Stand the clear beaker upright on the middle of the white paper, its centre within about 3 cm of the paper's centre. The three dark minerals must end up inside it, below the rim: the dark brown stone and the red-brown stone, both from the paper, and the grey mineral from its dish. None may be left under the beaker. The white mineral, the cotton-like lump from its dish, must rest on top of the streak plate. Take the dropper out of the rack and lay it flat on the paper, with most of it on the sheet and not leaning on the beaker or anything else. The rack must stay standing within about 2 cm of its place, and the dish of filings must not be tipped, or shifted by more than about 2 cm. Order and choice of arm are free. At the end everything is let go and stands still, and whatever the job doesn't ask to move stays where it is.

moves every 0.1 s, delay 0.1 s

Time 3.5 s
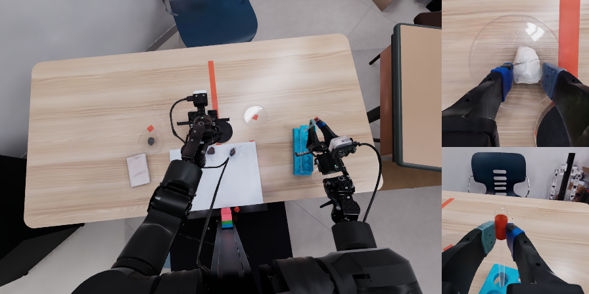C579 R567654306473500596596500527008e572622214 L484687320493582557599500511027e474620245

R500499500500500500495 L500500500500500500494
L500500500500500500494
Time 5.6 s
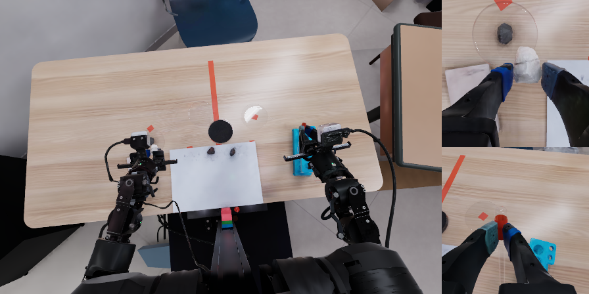C579 R553646296479551583597502524005e578614202 L445673281493582557599500511027e440621200

R462527487473501495500 L460508462
R463528488473501495500 L474521475
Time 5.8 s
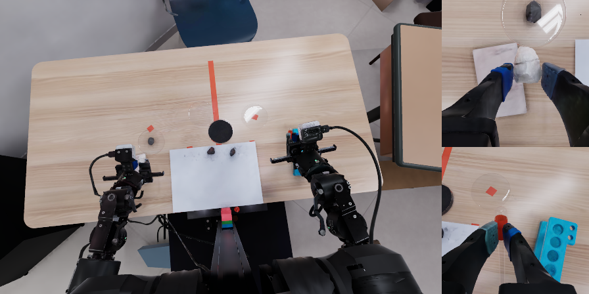C579 R546653292483569570597501523005e576618207 L437673273494581558599500511027e437616193

R462528488473500496500 L485531485
R464530487472501495500 L497527494
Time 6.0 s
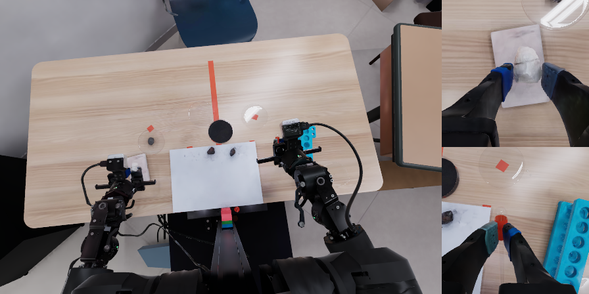C579 R539659289486583555598502522005e572622214 L431678269493581558599501511027e436614191

R465531487472501494500 L500521497
R468534489476501495500 L500510501
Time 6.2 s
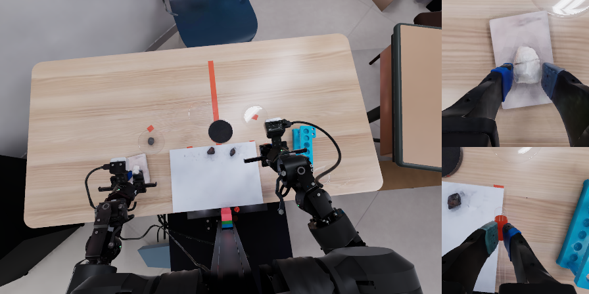C579 R532666285491593536598502520005e567626222 L431683267493582557599501511027e438616191

R473537490478501495500 L500504500
R484537493486500496500
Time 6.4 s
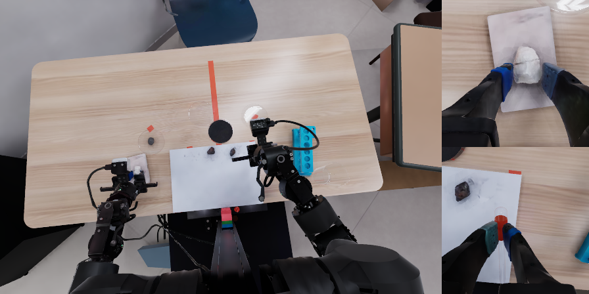C579 R525673283494598520598502519005e560628228 L431685267493582557599501512027e438617192

R493535498494500498500
R499527500
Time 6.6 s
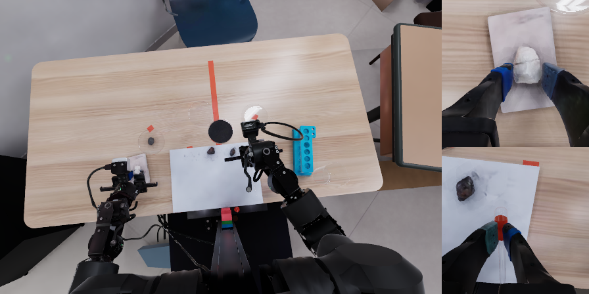C579 R523680281497599512598501519005e555629230 L431685268493582557599501512027e438617192

R500519501
R499508503
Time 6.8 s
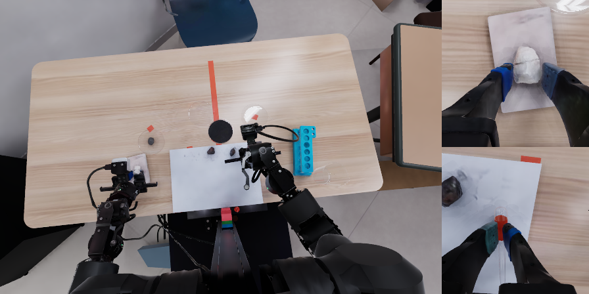C579 R523686281498599510598500519005e554629230 L431685267493582557599501512027e438617192

R500502502
R499500503
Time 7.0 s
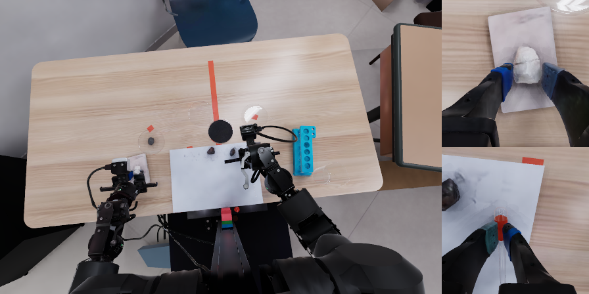C579 R523687280498599510598500519005e554629230 L431685267493582557599501511027e438617192

R499499503
R499499502e503499504
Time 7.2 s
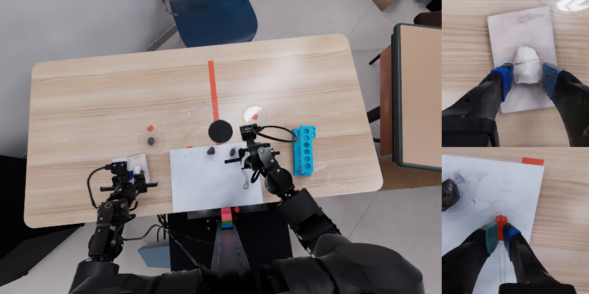C579 R523687281498599510598500519004e554629231 L431685267493582557599501511027e438617192

R499499502
R501500502
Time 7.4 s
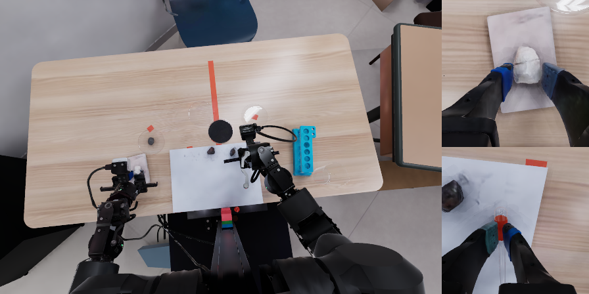C579 R522687281497599510598501519004e554629231 L431685268493582557599501511027e438617192

hold
hold
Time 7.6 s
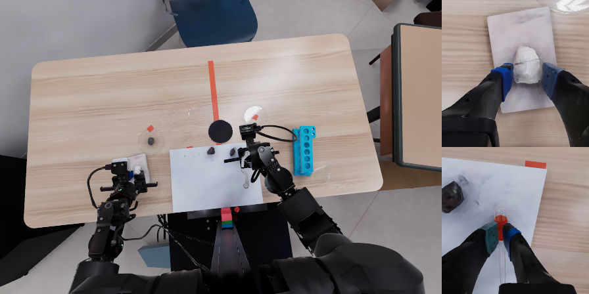C579 R522687281497599510598501519005e554629231 L431685268493582557599501511027e438617192

hold
hold
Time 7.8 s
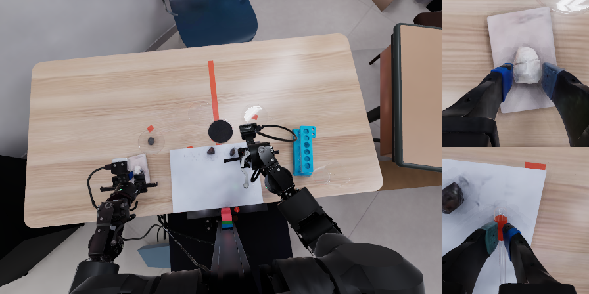C579 R522687281497599511598501519005e554629231 L431685268493582557599501511027e438617192

hold
R500500500500500500524 L500500500500500500514
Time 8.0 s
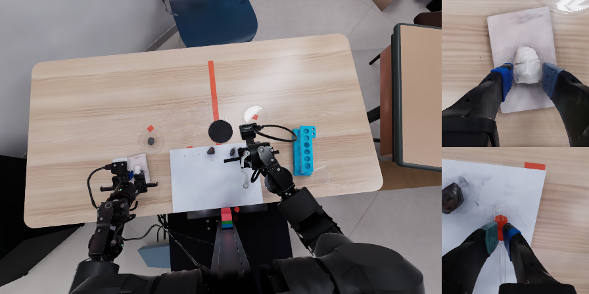C579 R522687281497599511598500519005e554629231 L431685268493582557599501511027e438617192

R500500500500500500524 L500500500500500500514
R500500500500500500515 L500500500500500500509
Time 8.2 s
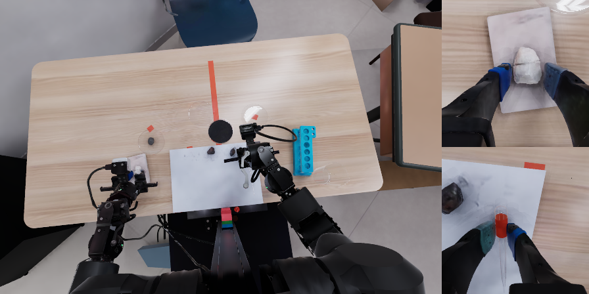C579 R522687281497599511598500519019e554629231 L431685268493582557599501511035e438617192

hold
hold
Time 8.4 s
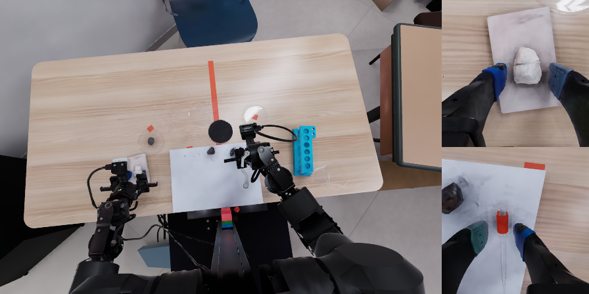C579 R522687281497599511598500519027e554629231 L431685268493582557599501511040e438617192

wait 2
R500488500 L500487499
R500477499 L501475498
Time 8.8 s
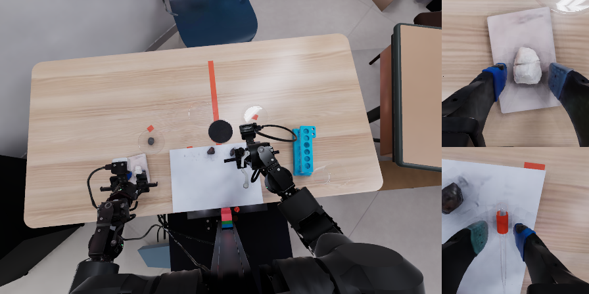C579 R523686281497599510598500519027e555629231 L431684268493582557599501511040e438616192

R506465497504499502500 L514466500501502500500
R512459494507499502500 L529464501500504500500
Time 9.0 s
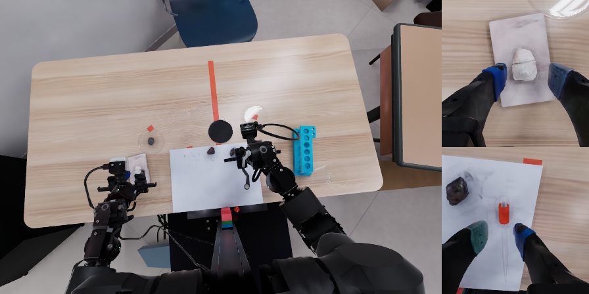C579 R523681281497599511598501519027e557628231 L432679267493582557599501511040e437615190

R530465484515498504540 L551476505499508500500
R544472478523497506540 L563489509499511500500
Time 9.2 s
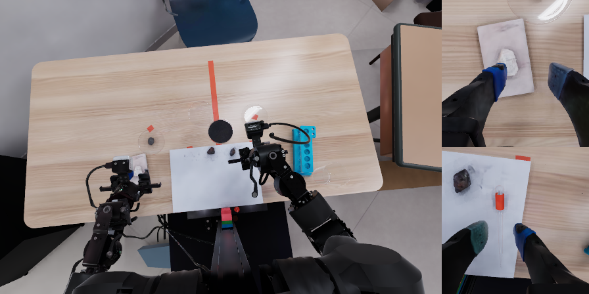C579 R526673280494598519598502520034e563627227 L439673267494582556600502508040e437614189

R555478470524497506540 L573495509499511498500
R553479469524496506530 L570494510499510499500
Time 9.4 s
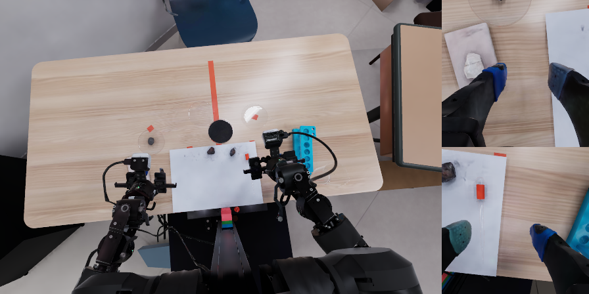C579 R536668276489593536598503522067e573621214 L452672269498583555600503500040e439616191

R556483468524497505518 L571494510499510498500
R557486466524497506507 L570495510499510498500
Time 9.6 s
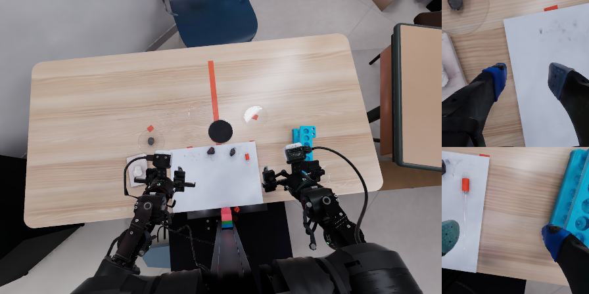C579 R546664272483584552597504525087e582609200 L466672271502584554600502493040e443621195

R562489464525497506500 L570495509499510499500
R566494462523498504500 L569497508498510500500
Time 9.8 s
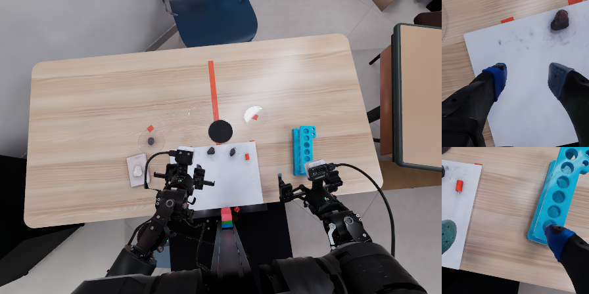C579 R556660267476570568596505529091e584596191 L480671273506584554599502485040e449625200

R565500463521499504500 L564502510497510500500
R563502465522499505500e494509498 L559507512497510500500
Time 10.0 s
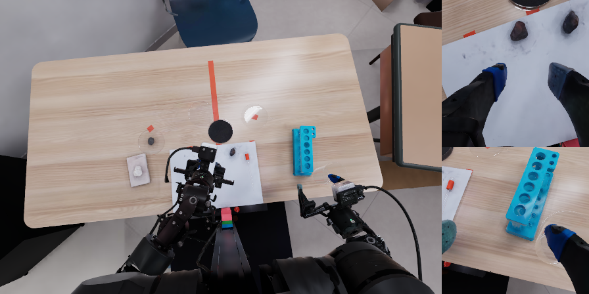C579 R569658261471555579595504532091e584589186 L494670275511585552598501478040e456629205

R554506475521499505500e498527510 L536515512498508500500
R545509487521500505500 L518521510498506500500
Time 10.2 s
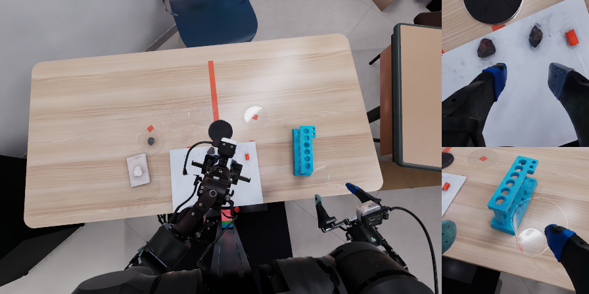C579 R580657255467538586594503534091e583592187 L505672278515585550596500471040e462630211

R522510502515499504500 L502516505498502502500
R507511512510500502500 L501506502
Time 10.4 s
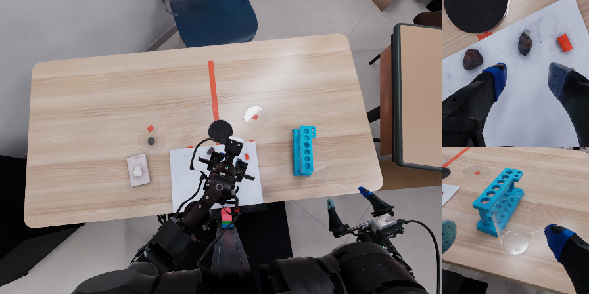C579 R587658254466524591594501535091e583599191 L508676279515586549595501468040e464631214

R499505510506500502500 L500500501
R500503503 Le496500503
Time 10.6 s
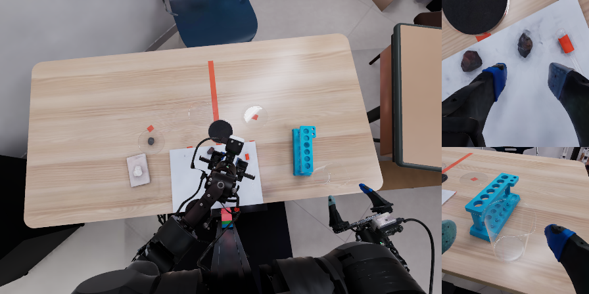C579 R588659256465517592593500536091e583604194 L508676280515586548595501468040e465631215

R500502498 Le495500503
R499501498
